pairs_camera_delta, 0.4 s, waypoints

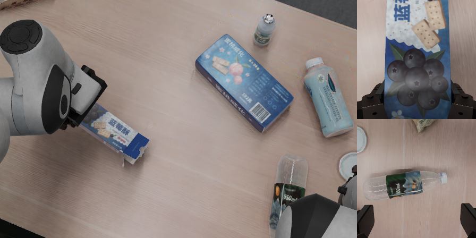R 265 157 940, -1 27 96, -33 91 -26, 85. L -203 -19 1202, 13 33 93, -55 81 -21, 50. Camera 1252, 0 -25 -97

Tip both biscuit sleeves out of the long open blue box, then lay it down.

L: position x=+17 y=+7 z=-18 rotation rx=+6.8 ry=-10.4 rz=+2.5 grip=-40
